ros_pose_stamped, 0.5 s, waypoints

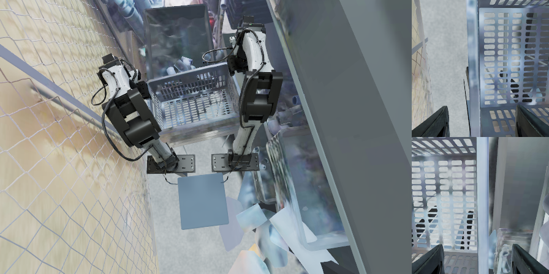R 382 -157 252, 5 1 -100, 17 -98 0, 54. L 280 256 217, 9 -16 -98, 20 -96 17, 54. Camera -98 14 1027, 24 -3 -97, -3 -100 2
right_pose: {position: {x: 0.3818, y: -0.1573, z: 0.2519}, orientation: {x: -0.996, y: -0.087, z: -0.024, w: 0.004}}
right_gripper: {position: 0.0539}
left_pose: {position: {x: 0.2796, y: 0.2557, z: 0.2169}, orientation: {x: 0.990, y: 0.105, z: 0.036, w: 0.084}}
left_gripper: {position: 0.0539}

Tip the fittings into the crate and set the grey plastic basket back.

finished: true
